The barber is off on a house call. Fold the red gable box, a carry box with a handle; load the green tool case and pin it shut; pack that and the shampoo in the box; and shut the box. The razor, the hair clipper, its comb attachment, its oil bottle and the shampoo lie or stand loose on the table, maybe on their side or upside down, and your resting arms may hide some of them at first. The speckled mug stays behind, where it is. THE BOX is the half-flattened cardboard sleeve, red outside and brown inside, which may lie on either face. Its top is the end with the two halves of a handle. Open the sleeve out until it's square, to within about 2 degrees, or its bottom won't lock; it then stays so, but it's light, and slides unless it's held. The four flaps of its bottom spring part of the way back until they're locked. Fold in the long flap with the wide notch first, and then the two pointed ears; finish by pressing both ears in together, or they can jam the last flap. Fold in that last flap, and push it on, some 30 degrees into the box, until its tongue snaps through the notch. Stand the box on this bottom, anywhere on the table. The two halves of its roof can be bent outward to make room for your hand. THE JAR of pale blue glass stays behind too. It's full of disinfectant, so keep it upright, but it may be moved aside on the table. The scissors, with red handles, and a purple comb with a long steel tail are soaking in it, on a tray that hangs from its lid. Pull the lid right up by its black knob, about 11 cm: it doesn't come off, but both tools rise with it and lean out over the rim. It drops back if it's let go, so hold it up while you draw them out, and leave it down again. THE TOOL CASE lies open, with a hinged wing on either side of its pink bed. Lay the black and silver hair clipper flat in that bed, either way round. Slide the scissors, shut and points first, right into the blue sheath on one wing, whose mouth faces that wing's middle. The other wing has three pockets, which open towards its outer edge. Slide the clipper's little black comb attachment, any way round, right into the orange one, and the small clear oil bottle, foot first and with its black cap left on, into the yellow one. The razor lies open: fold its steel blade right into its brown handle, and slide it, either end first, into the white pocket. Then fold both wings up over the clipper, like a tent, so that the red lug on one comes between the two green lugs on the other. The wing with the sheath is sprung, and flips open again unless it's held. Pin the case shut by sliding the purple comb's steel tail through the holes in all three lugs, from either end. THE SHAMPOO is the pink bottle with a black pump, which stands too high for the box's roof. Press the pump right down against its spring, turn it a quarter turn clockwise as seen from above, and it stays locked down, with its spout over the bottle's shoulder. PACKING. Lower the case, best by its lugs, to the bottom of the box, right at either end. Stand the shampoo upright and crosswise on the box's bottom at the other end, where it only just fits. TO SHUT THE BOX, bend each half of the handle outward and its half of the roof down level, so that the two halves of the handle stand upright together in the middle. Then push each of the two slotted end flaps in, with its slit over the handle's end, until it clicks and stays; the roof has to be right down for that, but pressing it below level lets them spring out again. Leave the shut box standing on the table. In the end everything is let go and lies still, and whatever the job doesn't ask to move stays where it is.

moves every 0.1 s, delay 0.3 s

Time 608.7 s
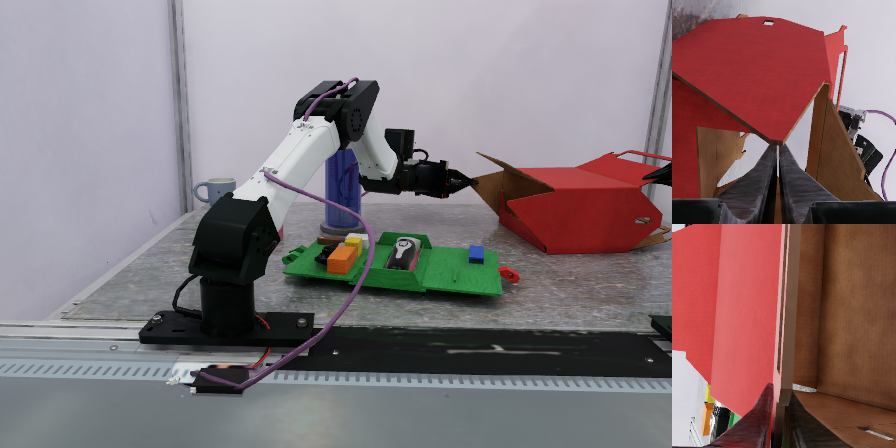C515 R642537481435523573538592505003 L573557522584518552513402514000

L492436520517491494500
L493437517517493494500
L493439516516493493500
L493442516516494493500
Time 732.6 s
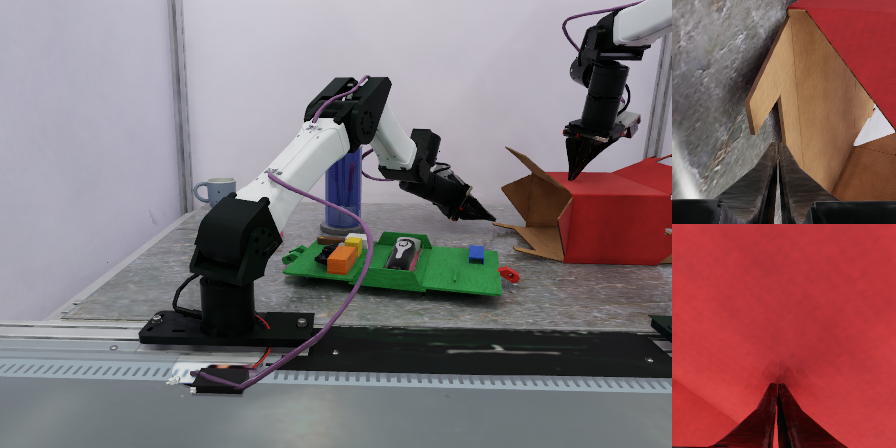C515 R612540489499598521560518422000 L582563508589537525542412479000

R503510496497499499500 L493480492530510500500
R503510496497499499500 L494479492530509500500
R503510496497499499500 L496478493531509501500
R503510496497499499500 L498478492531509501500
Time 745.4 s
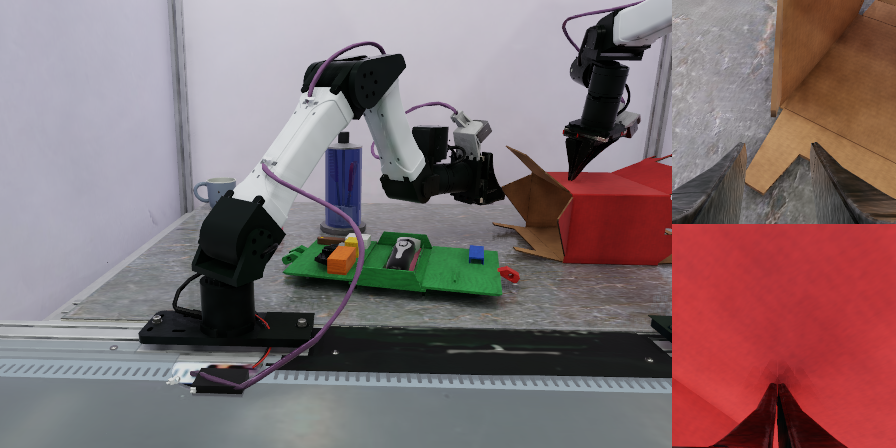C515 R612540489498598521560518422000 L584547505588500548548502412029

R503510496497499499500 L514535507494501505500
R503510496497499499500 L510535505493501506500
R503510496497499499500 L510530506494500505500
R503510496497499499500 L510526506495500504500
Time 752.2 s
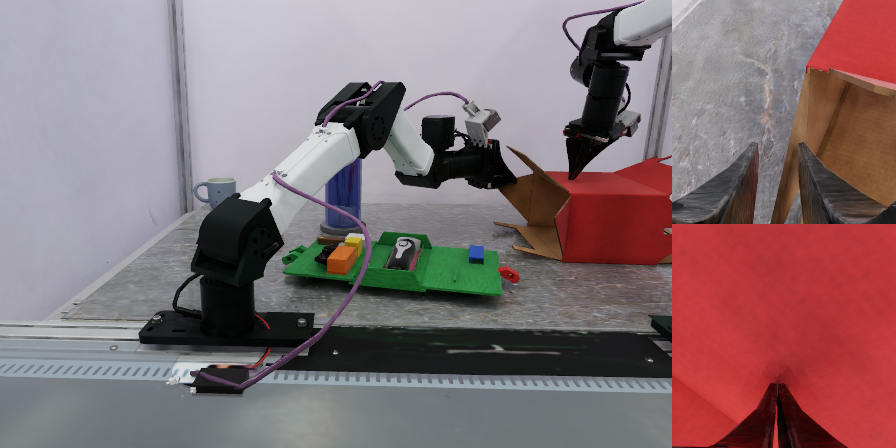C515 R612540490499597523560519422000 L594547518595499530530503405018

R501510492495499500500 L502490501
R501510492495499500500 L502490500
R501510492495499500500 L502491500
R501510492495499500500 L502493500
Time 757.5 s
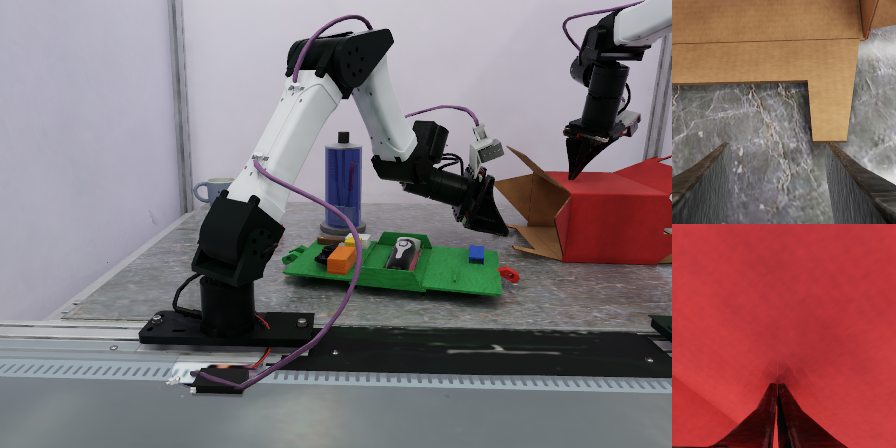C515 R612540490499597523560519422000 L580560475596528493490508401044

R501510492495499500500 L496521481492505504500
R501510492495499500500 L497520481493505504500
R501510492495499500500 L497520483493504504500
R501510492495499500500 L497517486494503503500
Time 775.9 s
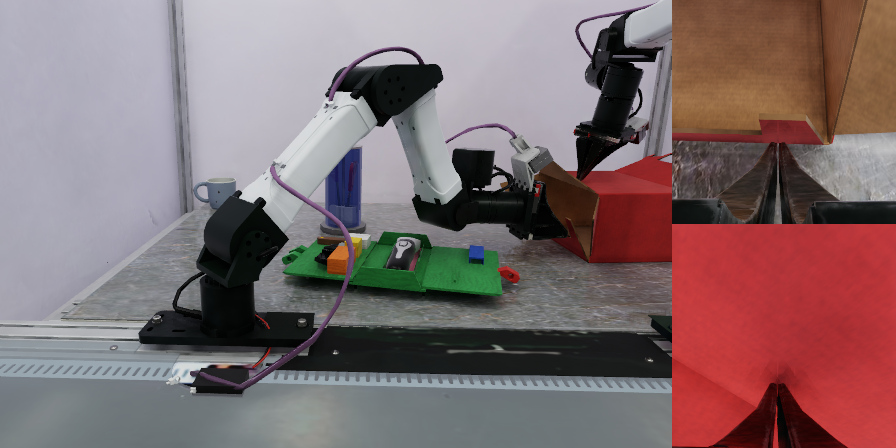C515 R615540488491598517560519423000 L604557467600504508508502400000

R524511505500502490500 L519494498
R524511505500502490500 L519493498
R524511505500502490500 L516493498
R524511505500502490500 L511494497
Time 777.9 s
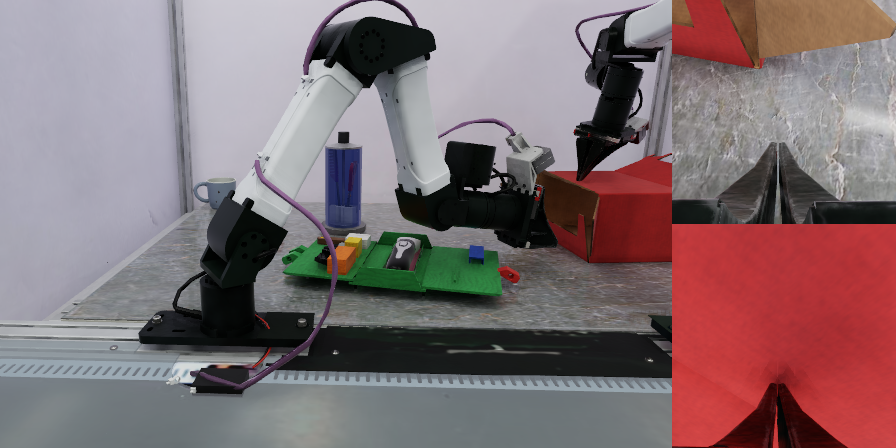C515 R615540488491598517560519423000 L592558447595515528529501404000

R524511505500502490500 L504479487500487497500
R524511505500502490500 L509482496500489497500
R524511505500502490500 L513479504500491496500
R524511505500502490500 L519477504500492495500
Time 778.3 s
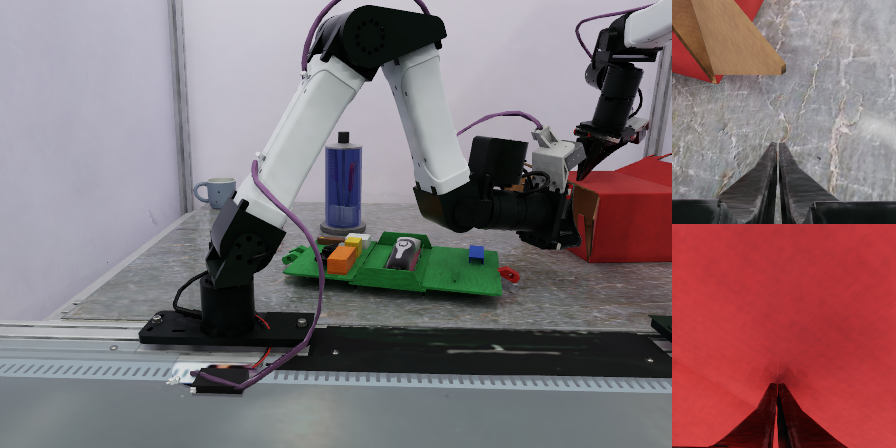C515 R615540488491598517560519423000 L596555439592514537537502407000

R524511505500502490500 L517478503501494495500
R524511505500502490500 L515487499500496496500
R524511505500502490500 L512495499499498498500
R524511505500502490500 L513497501
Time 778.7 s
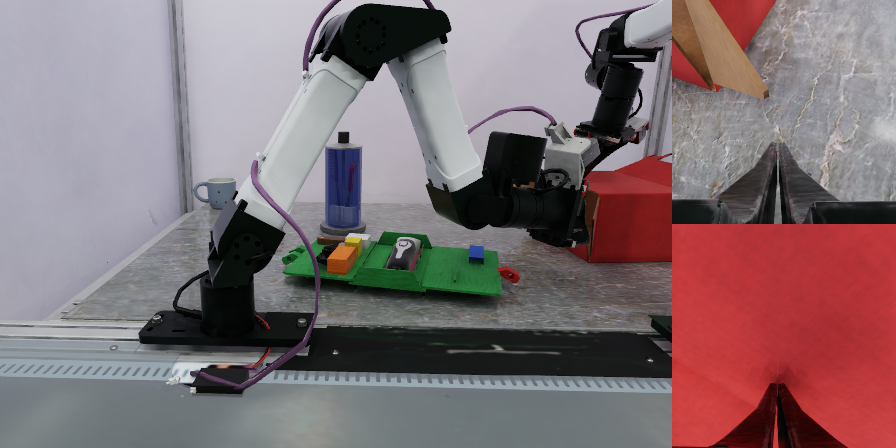C515 R615540488491598517560519423000 L600551439589513544544503410000

R524511505500502490500 L513494500
R524511505500502490500 L514492499500498497500
R524511505500502490500 L514491499500498497500
R524511505500502490500 L514492498500498497500
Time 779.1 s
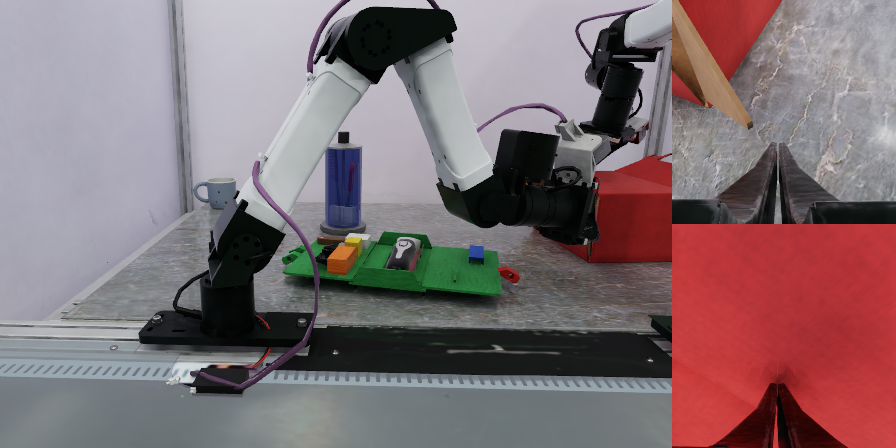C515 R615540488491598517560519423000 L602552439588514545545503411000

R524511505500502490500 L510492498500499497500
R524511505500502490500 L507492498500499497500
R524511505500502490500 L505492498500499497500
R524511505500502490500 L505492498500499497500
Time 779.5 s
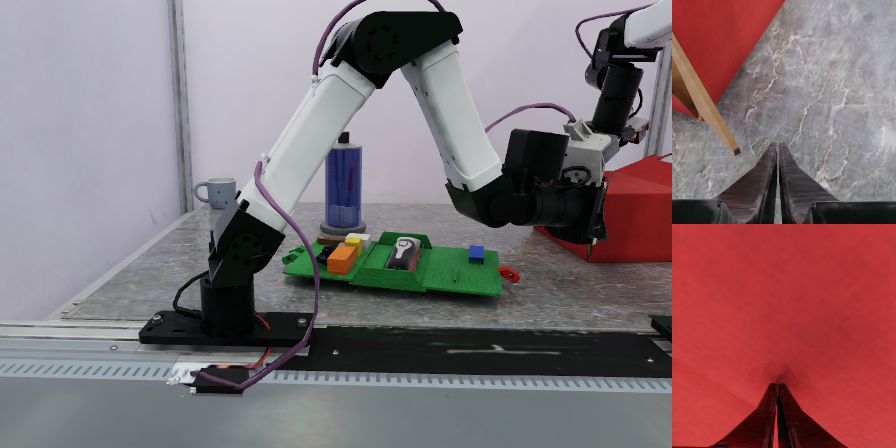C515 R615540488491598517560519423000 L605552439588514546546503411000

R524511505500502490500 L505492498500499497500
R524511504500502490500 L505492498500499497500
R524511504500502490500 L505492498
R524511505500502490500 L503494499
R524511505500502490500 L502496500
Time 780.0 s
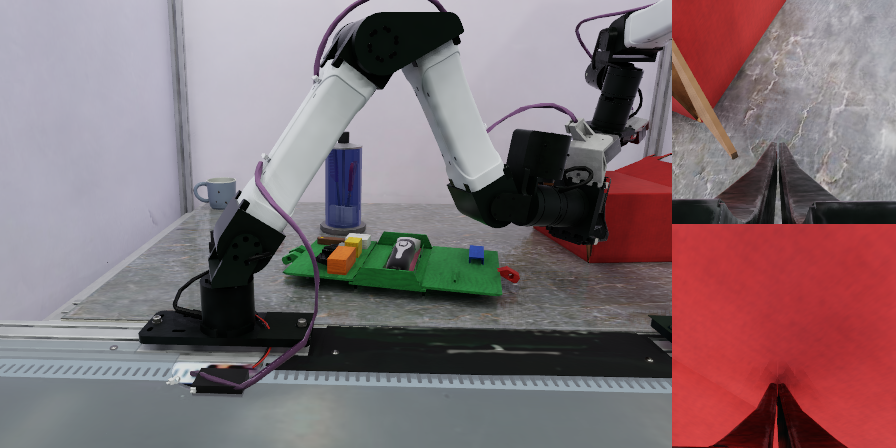C515 R615540488491598517560519423000 L606551439588513546546503411000

R524511505500502490500 L500498501
R524511505500502490500 L500498501
R524511505500502490500
R524511505500502490500
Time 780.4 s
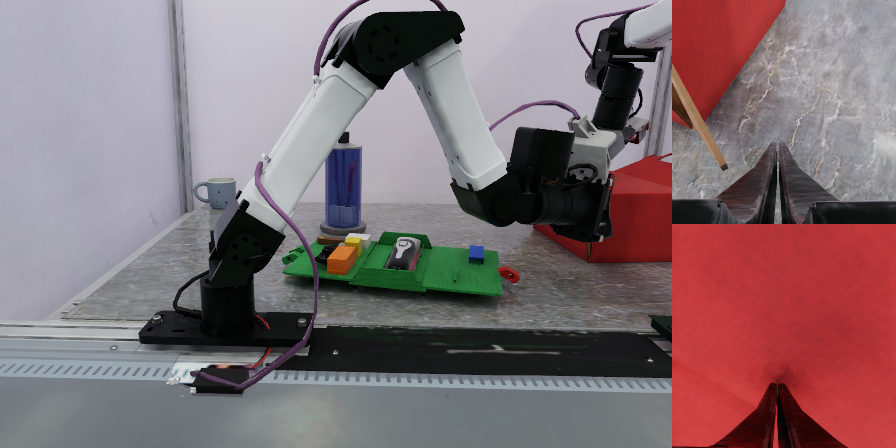C515 R615540488491598517560519423000 L606550439588512547547502412000

R524511504500502490500 L501499503
R524511505500502490500 L501499506
R523511504500502490500 L501499509
R524511505500502490500 L501499511
R524511505500502490500 L499499511
R524511505500502490500 L497500514
R524511504500502490500 L493501513
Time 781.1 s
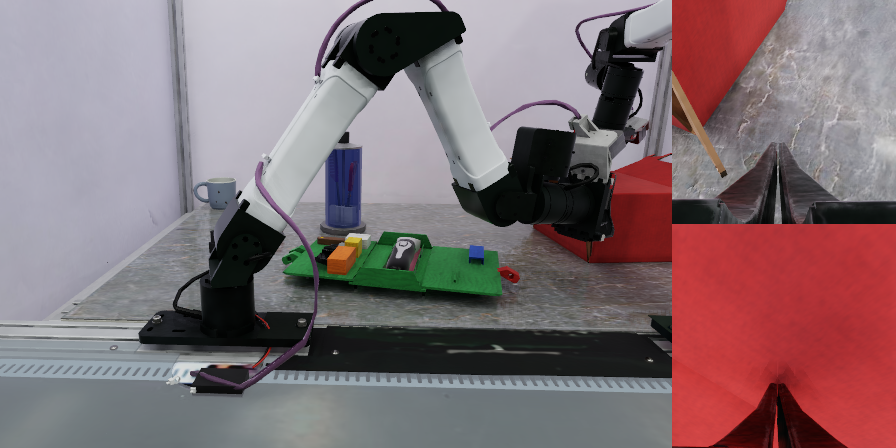C515 R615540488491598517560519423000 L607550439588512547547502412000

R524511505500502490500 L491501511
R524511505500502490500 L490501509
R524511505500502490500 L488501509
R524511505500502490500 L486501509
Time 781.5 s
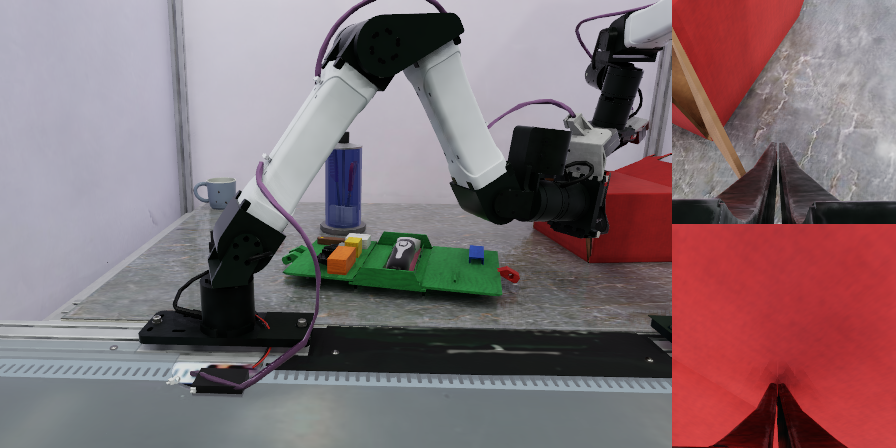C515 R615540488491598517560519423000 L606550443587511548548501412000

R524511505500502490500 L484501509
R524511505500502490500 L484500509
R524511505500502490500 L485496509
R524511505500502490500 L486493510
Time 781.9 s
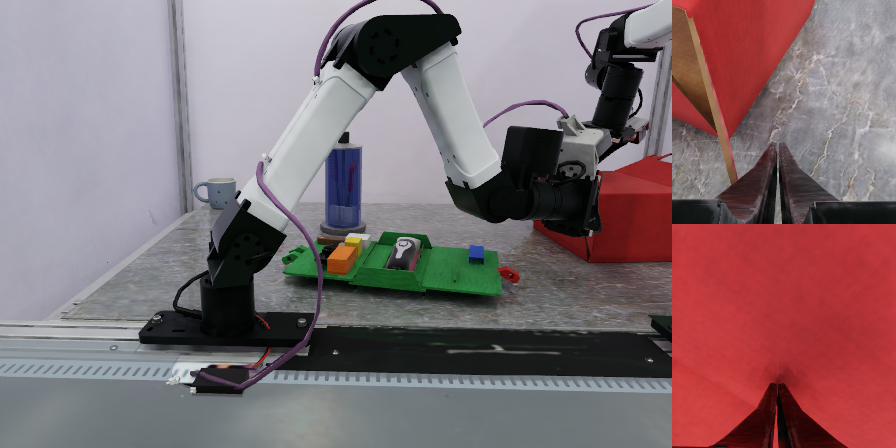C515 R615540488491598517560519423000 L604551446587513548548501412000

R524511505500502490500 L486492510
R524511504500502490500 L486491510
R524511505500502490500 L487490510502502499500
R524511505500502490500 L488488510502503498500
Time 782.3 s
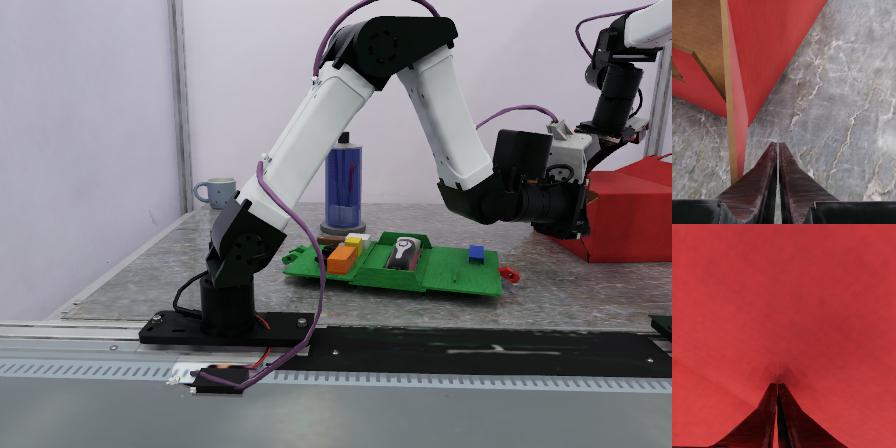C515 R615540488491598517560519423000 L602553449587514548548501412000

R524511505500502490500 L489488511502505498500
R524511505500502490500 L489487511502506498500
R524511505500502490500 L490488511502508499500
R524511505500502490500 L492488510503509499500
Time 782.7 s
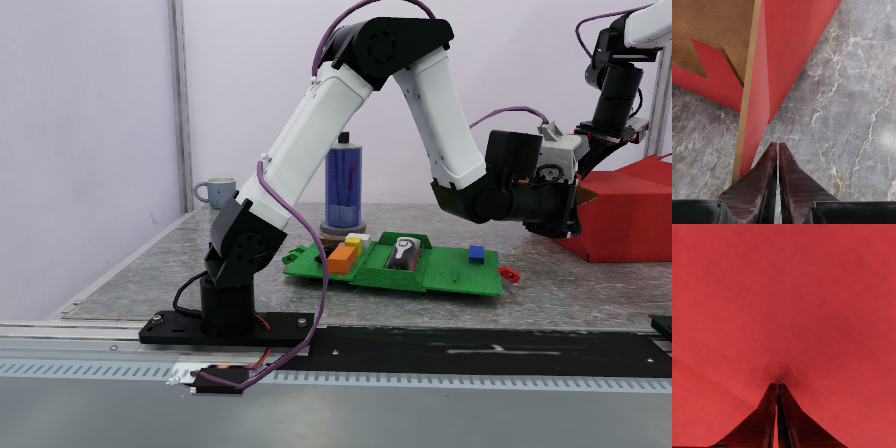C515 R615540488491598517560519423000 L600553452587514547548500412000

R524511505500502490500 L494488509503510499500
R524511505500502490500 L497488510504510498500
R524511505500502490500 L498487511504510497500
R524511505500502490500 L501487512504510497500
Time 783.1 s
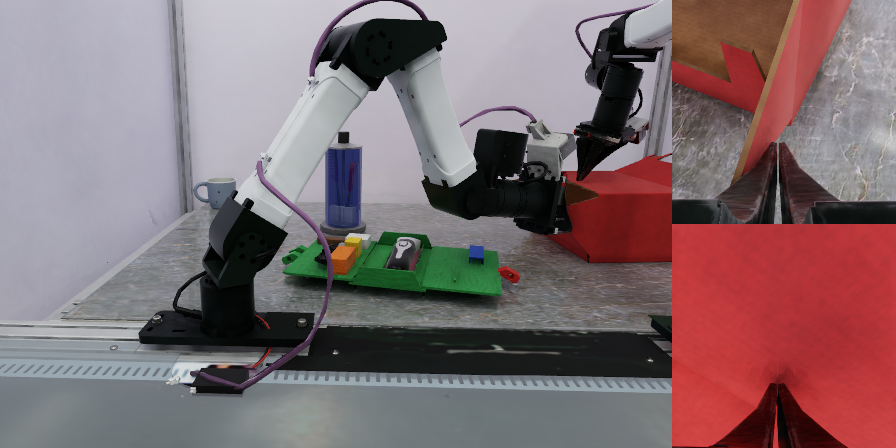C515 R615540488491598517560519423000 L598553456590514542543499409000

R524511505500502490500 L502489513505510497500
R524511504500502490500 L503493512505510497500
R524511505500502490500 L503498511504510497500
R524511505500502490500 L504498511504510497500
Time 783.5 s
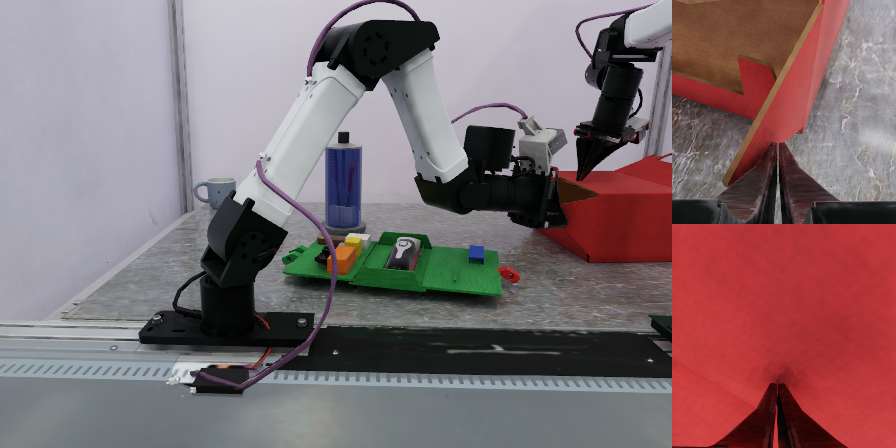C515 R615540488491598517560519423000 L598551459592512536537499407000

R524511505500502490500 L504497511504510497500
R524511505500502490500 L505495510504510497500
R524511505500502490500 L504495509504509497500
R524511504500502490500 L504495507504508497500
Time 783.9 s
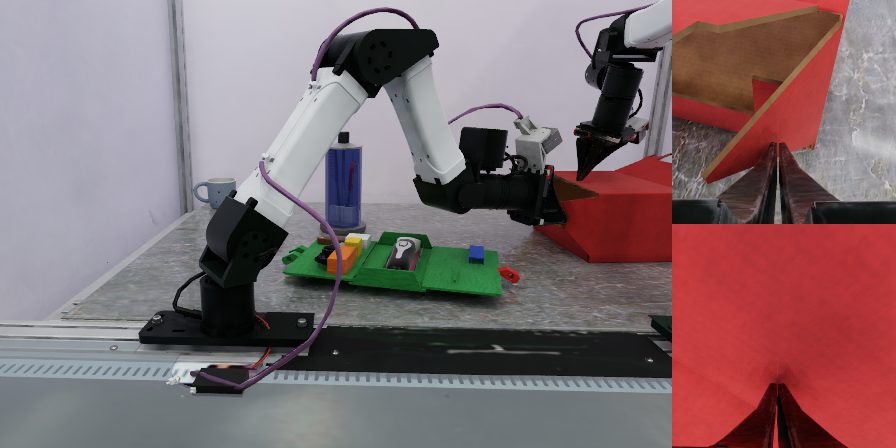C515 R615540488491598517560519423000 L600551463595509529529498404000

R524511505500502490500 L503495507504508497500
R524511505500502490500 L504495507504508497500
R524511505500502490500 L503495507504507497500
R524511505500502490500 L501495505504505498500
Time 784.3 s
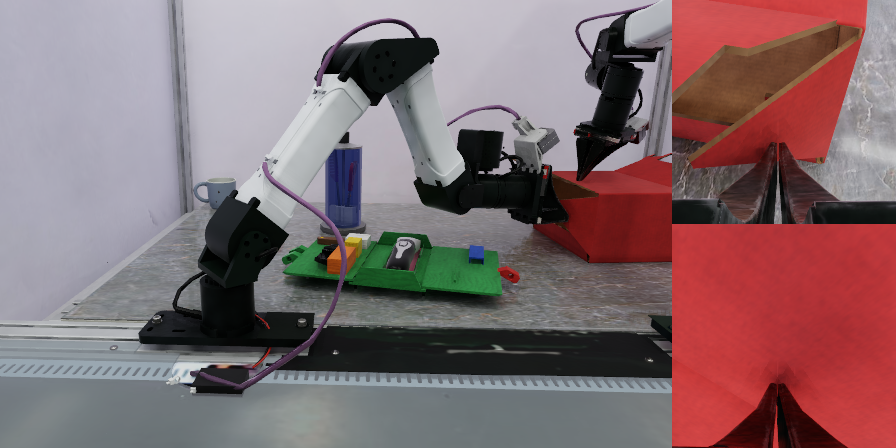C515 R615540488491598517560519423000 L602551465597507522523498403000

R524511505500502490500 L499495503503504498500
R524511504500502490500 L499495502503503499500
R524511505500502490500 L498496503503502499500
R524511505500502490500 L498497503503502499500
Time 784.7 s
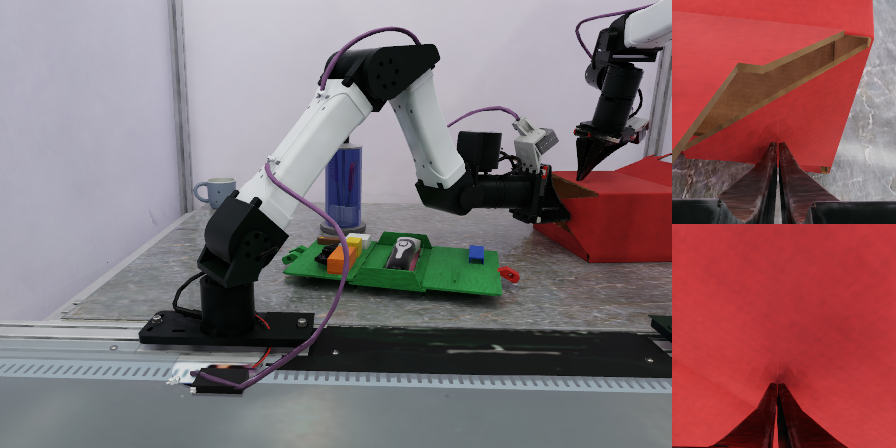C515 R615540488491598517560519423000 L603551466598505518518499402000

R524511505500502490500 L498497503503501499500
R524511505500502490500 L498498503
R524511505500502490500 L499498502
R524511505500502490500
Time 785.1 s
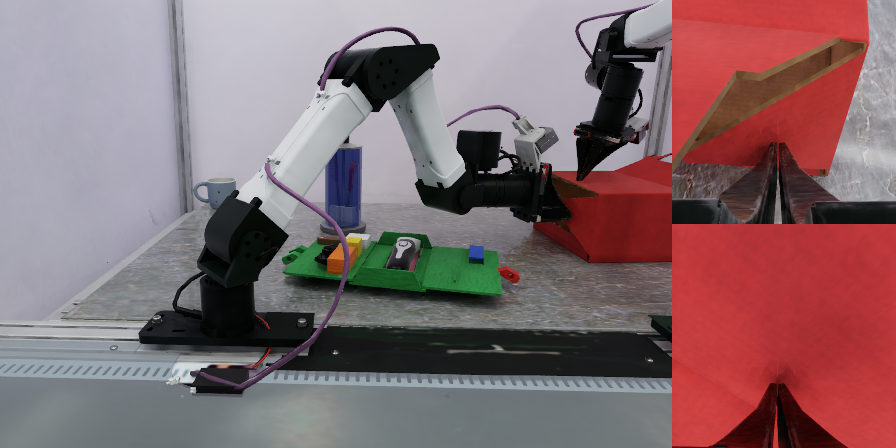C515 R615540488491598517560519423000 L603550467598504517517499401000

R524511504500502490500
R524511505500502490500
R524511504500502490500
R524511505500502490500 L503500500
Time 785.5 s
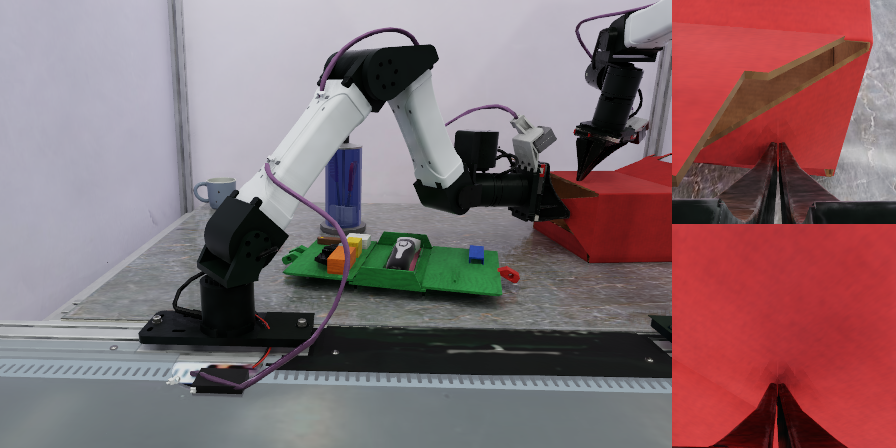C515 R615540488491598517560519423000 L603550467599503516516501401000

R524511505500502490500 L507500500500498499500
R524511505500502490500 L510500500500496499500
R524511505500502490500 L511500499499496499500
R524511505500502490500 L511500500499494499500
R524511505500502490500 L513499499499494499500
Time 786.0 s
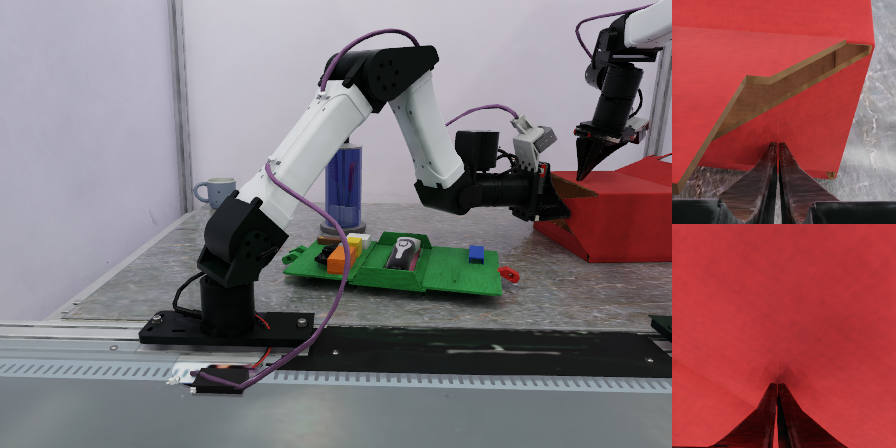C515 R615540488491598517561519423000 L604550468599502517517502401000

R524511504500502490500 L511500498499495499500
R523511504500502490500 L509501496498497500500
R523511504500502490500 L494504493498498501500
R523511504500502490500 L481507491497499502500
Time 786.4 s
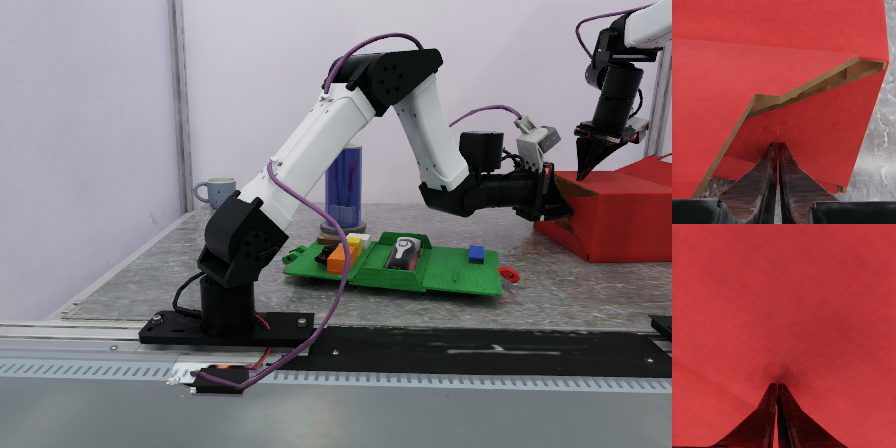C515 R615540488491598517561519423000 L606549469598500521521503402000

R523511504500502490500 L468507489497499502500
R523511504500502490500 L459503489497499501500
R523511504500502490500 L457486494
R523511504500502490500 L458470500502500495500
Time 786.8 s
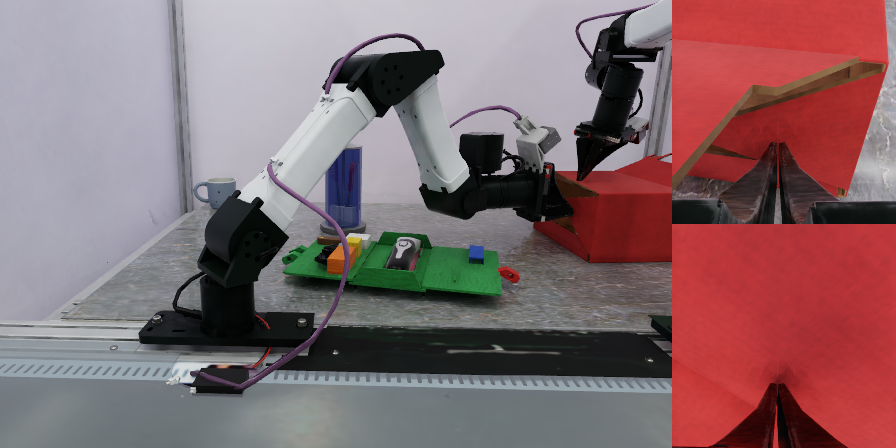C515 R615540488491598517561519423000 L603554467598503521521502402000

R523511504500502490500 L460466503503500495500
R523511504500502490500 L461471502502501496500
R523511504500502490500 L473479510
R523511504500502490500 L483484519500501499500
